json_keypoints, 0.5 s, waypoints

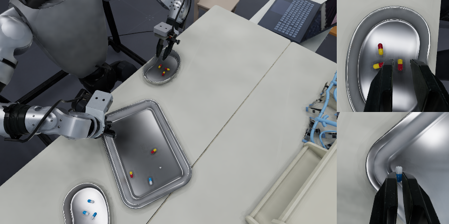R 225 -123 48, -19 40 -90, 92 40 -2, 6. L 172 184 51, 11 -69 -71, -99 -15 0, 19. Camera 503 -177 563, -28 35 -89, 77 64 1
{"right": {"points": [247.4, -171.1, 155.9, 212.8, -128.7, 48.3, 237.1, -118.2, 47.9]}, "left": {"points": [159.4, 266.9, 137.1, 152.5, 180.9, 51.4, 191.6, 186.9, 51.3]}}

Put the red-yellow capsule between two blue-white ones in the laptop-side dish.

{"right": {"points": [254.5, -257.0, 164.1, 251.3, -200.5, 57.7, 273.9, -204.2, 57.5]}, "left": {"points": [203.2, 155.4, 143.8, 221.2, 70.0, 57.5, 265.6, 94.8, 57.3]}}
